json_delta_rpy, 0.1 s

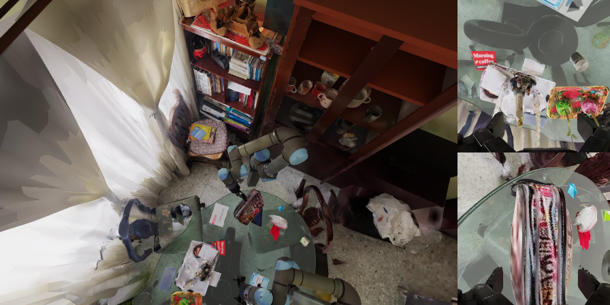R 211 -125 157, -36 49 -80, -47 64 60, 88. L 380 411 416, 44 -6 -90, 16 99 1, 88. Camera 366 152 2058, -6 -32 -94, -98 19 0

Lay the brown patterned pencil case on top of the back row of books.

{"right": {"position": {"x": -2.6, "y": 4.4, "z": -4.7}}}
